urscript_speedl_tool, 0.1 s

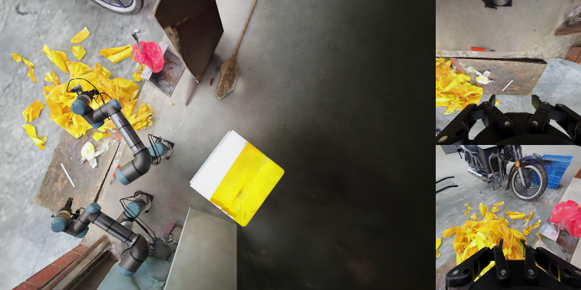R -865 1443 428, -25 80 55, 94 6 34, 44. L -1033 1497 -359, -43 89 14, -33 -1 -94, 88. Camera 2109, 0 100 4, 100 0 0

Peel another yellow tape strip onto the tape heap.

speedl(in_tool([-0.017, 0.277, -0.124, -0.23, -0.07, 0.30]), a=5) # right
rq_move(126) # right
speedl(in_tool([0.000, 0.000, 0.000, 0.00, 0.00, 0.00]), a=5) # left
rq_move(0) # left
